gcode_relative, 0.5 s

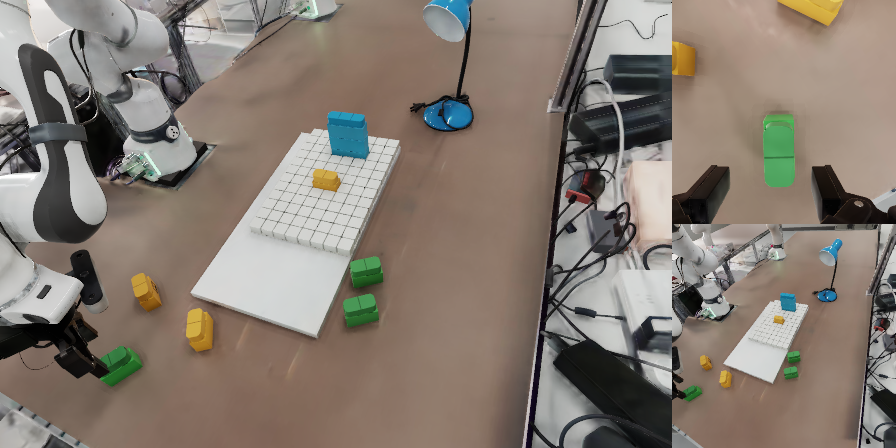R 275 -546 82, 0 -2 -100, 84 -54 1, 63. Camera 857 -626 722, -33 57 -75, 92 37 -12

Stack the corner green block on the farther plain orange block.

G91 G1 X0.3 Y0.5 Z0.3 A0.0 B0.0 C0.0 S61.9
